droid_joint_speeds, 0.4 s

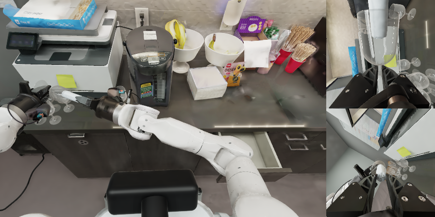R joints -36 -74 23 -103 114 1 -22, 437 262 251, 44 90 -5, 45 -27 -85, 15. L joints -3 14 7 -118 5 2 -14, 490 390 248, 94 -17 -31, -30 9 -95, 7. Camera -5 1 756, 61 -6 -79, -5 -100 4

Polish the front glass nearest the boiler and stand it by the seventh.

[0.44, 0.12, -0.45, -0.01, -1.03, 0.10, 0.11, 1.00, 0.00, 0.05, -0.04, 0.27, -0.01, -0.31, -0.01, 1.00]
